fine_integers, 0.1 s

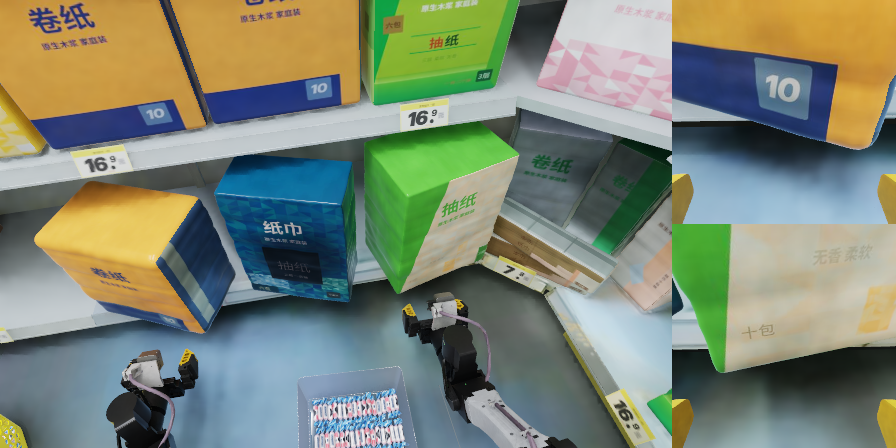R 477 -161 56, 95 22 -23, 22 -98 0, 94. L 307 466 60, 95 22 -21, 22 -97 0, 94. Camera 1 -20 936, 64 10 -76, 8 -99 -6
47682,-16089,5623,-23429,-2619,-18580,9400,30700,46604,6009,-23218,-2616,-18828,9400

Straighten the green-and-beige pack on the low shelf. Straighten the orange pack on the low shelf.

51424,-15685,4865,-23432,-2713,-18497,9400,34522,47734,5072,-23357,-2807,-18659,9400
